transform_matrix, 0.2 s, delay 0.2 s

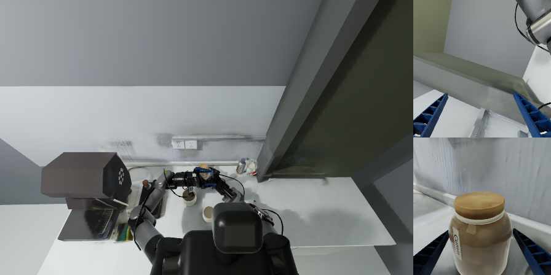R 591 57 59, 76 64 -11, 64 -77 0, 100. L 382 22 349, -16 -94 31, -28 -26 -92, 101. Camera -71 74 1200, 67 -2 -74, -2 -100 1
right matrix: 0.083 0.643 0.762 0.591 0.073 -0.766 0.638 0.057 0.994 0.003 -0.111 0.059; gripper: 0.100
left matrix: -0.946 -0.284 -0.158 0.382 0.235 -0.259 -0.937 0.022 0.225 -0.923 0.312 0.349; gripper: 0.101

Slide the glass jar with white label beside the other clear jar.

right matrix: 0.077 0.642 0.762 0.591 0.074 -0.766 0.638 0.060 0.994 0.008 -0.107 0.059; gripper: 0.085
left matrix: -0.945 -0.284 -0.160 0.382 0.237 -0.258 -0.937 0.022 0.225 -0.923 0.311 0.349
